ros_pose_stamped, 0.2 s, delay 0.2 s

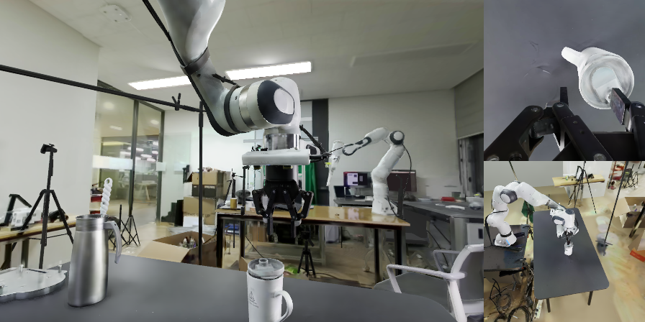R 625 -176 227, -1 0 -100, 0 100 0, 50. Camera 92 -317 344, 91 41 8, 41 -91 1
pose: {position: {x: 0.6254, y: -0.1763, z: 0.2272}, orientation: {x: -0.001, y: -1.000, z: 0.000, w: 0.005}}
gripper: {position: 0.0498}

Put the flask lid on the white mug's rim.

pose: {position: {x: 0.5874, y: -0.1731, z: 0.2807}, orientation: {x: -0.001, y: -1.000, z: -0.003, w: 0.001}}
gripper: {position: 0.0879}
